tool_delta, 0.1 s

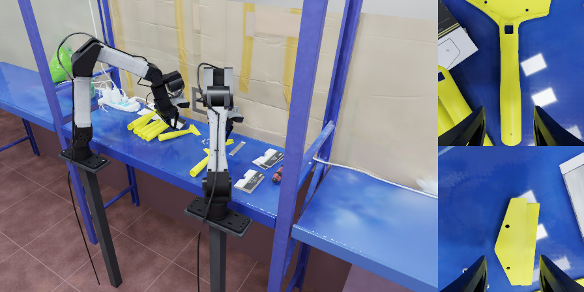R 12 717 1198, 7 100 3, 53 -1 -85, 48. L -202 682 1245, 19 97 13, 56 0 -83, 46. Camera 749, 0 54 84, 100 0 0

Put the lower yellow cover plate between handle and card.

R500500500500500500499 L503500506500501500501
